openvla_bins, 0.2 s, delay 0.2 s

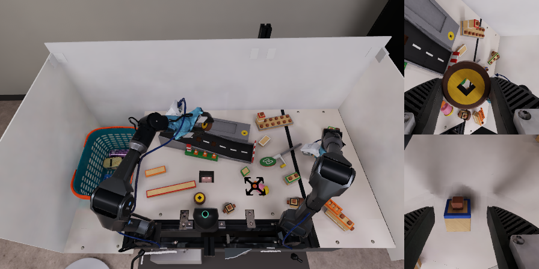R 540 174 1036, 21 68 70, 72 -59 37, 61. L 14 -36 892, 72 -2 70, 56 -59 -59, 51. Camera 1006, -2 -56 -83

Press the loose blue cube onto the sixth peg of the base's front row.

129 130 131 128 128 128 166 128 128 128 128 128 128 30
